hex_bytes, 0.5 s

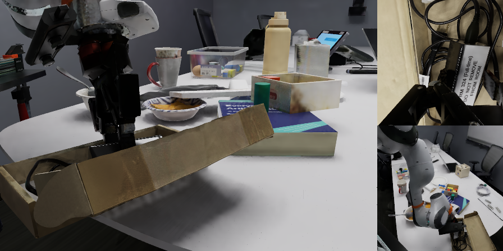R -100 171 436, 19 90 -40, -55 43 72, 52. Camera 210, 0 30 96, 100 0 0

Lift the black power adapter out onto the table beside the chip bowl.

8007FF7FE800800800691
